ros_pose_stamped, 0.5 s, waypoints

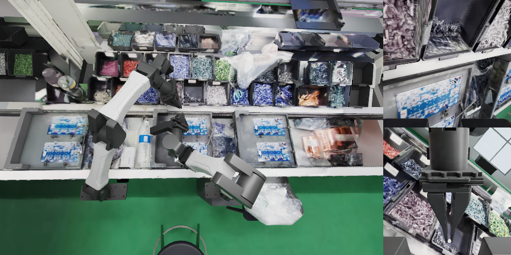R 327 -64 228, 99 4 -13, 10 -80 59, 24. L 372 -59 233, -8 -60 -80, 11 -80 59, 3. Camera 36 -67 956, 31 -6 -95, -1 -100 6
right_pose: {position: {x: 0.3271, y: -0.0642, z: 0.2277}, orientation: {x: 0.708, y: 0.247, z: 0.632, w: 0.195}}
right_gripper: {position: 0.0239}
left_pose: {position: {x: 0.3716, y: -0.0588, z: 0.2331}, orientation: {x: 0.947, y: 0.038, z: -0.053, w: 0.314}}
left_gripper: {position: 0.0033}

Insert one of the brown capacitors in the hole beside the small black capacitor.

right_pose: {position: {x: 0.3272, y: -0.0646, z: 0.2279}, orientation: {x: 0.710, y: 0.242, z: 0.632, w: 0.196}}
right_gripper: {position: 0.0243}
left_pose: {position: {x: 0.3720, y: -0.0597, z: 0.2286}, orientation: {x: 0.947, y: 0.037, z: -0.054, w: 0.315}}
left_gripper: {position: 0.0000}
